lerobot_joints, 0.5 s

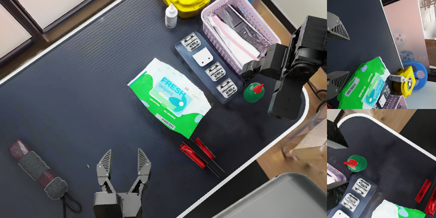R joints -129 -103 152 -146 23 11 83, 250 -290 128, 1 0 -100, 77 64 1, 65. L joints 47 33 -7 -159 17 45 6, 280 88 137, 71 -41 -57, -50 -86 0, 61. Camera 196 35 960, 15 -10 -98, -54 -84 0
{"right_j1.pos": -129.3, "right_j2.pos": -103.1, "right_j3.pos": 151.6, "right_j4.pos": -145.8, "right_j5.pos": 22.5, "right_j6.pos": 11.1, "right_j7.pos": 83.2, "right_grip.pos": 61, "left_j1.pos": 47.0, "left_j2.pos": 33.5, "left_j3.pos": -7.1, "left_j4.pos": -158.8, "left_j5.pos": 17.2, "left_j6.pos": 44.7, "left_j7.pos": 5.9, "left_grip.pos": 57}

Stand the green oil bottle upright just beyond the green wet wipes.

{"right_j1.pos": -127.7, "right_j2.pos": -92.9, "right_j3.pos": 162.4, "right_j4.pos": -141.3, "right_j5.pos": 23.1, "right_j6.pos": 16.2, "right_j7.pos": 69.8, "right_grip.pos": 60, "left_j1.pos": 47.0, "left_j2.pos": 33.5, "left_j3.pos": -7.1, "left_j4.pos": -158.8, "left_j5.pos": 17.2, "left_j6.pos": 44.7, "left_j7.pos": 5.9, "left_grip.pos": 58}
